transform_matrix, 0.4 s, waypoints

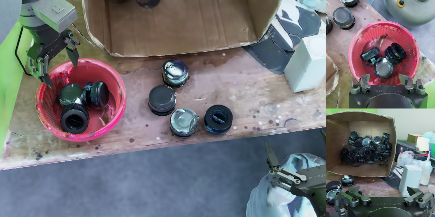R 421 -219 151, 95 12 -28, 13 -99 0, 103. L 615 212 108, -13 -5 -99, -71 71 5, 67. Camera 117 51 967, 42 -4 -90, -9 -100 0
right matrix: 0.274 0.125 0.954 0.421 0.031 -0.992 0.121 -0.219 0.961 -0.003 -0.276 0.151; gripper: 0.103
left matrix: -0.697 -0.706 -0.127 0.615 -0.706 0.706 -0.050 0.212 0.125 0.055 -0.991 0.108; gripper: 0.067

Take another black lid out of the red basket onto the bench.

left matrix: -0.668 -0.741 -0.070 0.605 -0.737 0.671 -0.077 0.205 0.104 0.001 -0.995 0.022; gripper: 0.068
